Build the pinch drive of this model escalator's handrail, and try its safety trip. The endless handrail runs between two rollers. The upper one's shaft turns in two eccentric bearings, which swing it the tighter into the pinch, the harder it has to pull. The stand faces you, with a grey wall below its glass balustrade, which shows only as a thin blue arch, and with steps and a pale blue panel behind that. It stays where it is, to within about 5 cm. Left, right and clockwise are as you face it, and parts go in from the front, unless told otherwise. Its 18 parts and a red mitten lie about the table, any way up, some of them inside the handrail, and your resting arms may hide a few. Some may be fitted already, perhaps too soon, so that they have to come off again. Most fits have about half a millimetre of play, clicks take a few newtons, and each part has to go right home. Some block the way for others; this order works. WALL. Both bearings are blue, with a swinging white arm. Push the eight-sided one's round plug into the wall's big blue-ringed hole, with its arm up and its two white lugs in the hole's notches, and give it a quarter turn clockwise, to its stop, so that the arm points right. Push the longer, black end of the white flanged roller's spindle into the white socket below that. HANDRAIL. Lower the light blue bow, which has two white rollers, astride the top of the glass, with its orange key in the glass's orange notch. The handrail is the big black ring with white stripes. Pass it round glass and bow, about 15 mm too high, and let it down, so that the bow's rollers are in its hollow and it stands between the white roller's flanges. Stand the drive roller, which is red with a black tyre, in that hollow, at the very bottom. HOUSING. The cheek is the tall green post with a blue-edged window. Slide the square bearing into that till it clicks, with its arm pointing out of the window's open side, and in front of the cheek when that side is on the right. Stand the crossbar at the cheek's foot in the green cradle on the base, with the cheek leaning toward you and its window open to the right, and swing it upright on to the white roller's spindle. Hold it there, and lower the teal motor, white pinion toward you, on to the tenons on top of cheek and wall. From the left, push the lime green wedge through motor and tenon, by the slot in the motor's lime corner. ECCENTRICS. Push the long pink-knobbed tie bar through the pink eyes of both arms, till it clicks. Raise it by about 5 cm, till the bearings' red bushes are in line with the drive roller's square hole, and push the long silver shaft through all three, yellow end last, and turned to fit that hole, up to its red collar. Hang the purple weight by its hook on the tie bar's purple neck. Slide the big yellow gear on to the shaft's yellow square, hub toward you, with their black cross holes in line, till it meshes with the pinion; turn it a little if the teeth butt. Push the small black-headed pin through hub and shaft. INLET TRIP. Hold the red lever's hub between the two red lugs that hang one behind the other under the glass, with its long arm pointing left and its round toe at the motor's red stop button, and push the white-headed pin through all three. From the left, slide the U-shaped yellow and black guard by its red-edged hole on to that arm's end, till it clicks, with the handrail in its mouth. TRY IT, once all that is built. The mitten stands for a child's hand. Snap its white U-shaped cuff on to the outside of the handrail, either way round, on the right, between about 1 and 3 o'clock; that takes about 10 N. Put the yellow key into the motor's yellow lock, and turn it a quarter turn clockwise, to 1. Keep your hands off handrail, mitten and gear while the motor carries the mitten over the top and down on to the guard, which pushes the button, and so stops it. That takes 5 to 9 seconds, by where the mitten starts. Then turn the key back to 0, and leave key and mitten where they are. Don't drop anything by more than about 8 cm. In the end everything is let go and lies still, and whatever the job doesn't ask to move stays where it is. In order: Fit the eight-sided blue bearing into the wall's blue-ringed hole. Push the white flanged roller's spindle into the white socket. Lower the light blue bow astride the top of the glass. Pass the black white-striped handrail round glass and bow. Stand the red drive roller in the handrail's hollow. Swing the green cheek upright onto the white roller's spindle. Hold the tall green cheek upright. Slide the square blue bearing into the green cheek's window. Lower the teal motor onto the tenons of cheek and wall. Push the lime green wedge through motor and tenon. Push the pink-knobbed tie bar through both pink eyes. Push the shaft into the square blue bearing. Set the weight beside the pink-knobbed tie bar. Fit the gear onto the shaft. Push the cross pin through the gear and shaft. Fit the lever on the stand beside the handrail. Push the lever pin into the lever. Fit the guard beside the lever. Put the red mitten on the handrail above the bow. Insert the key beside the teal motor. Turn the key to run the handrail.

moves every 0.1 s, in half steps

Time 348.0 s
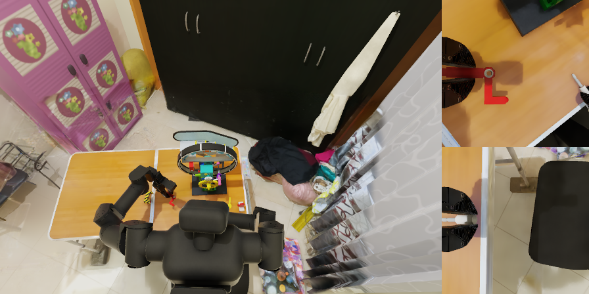C558 R476880341499599514400500490013e558791320 L427865384523597487448501415016e384776317

R500478500
R500450498
R502426498
R498430500
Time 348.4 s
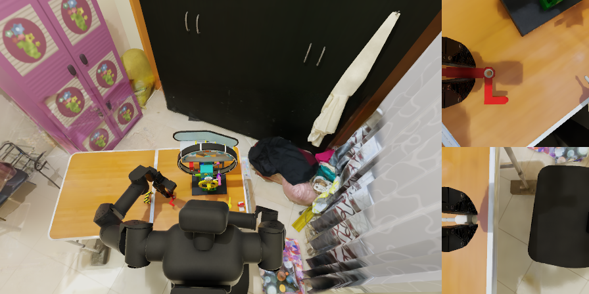C558 R477870340499599513400501490013e560791320 L427865384523597487448501415016e384776317

R498444502
R500470502
R499490504
R504500503
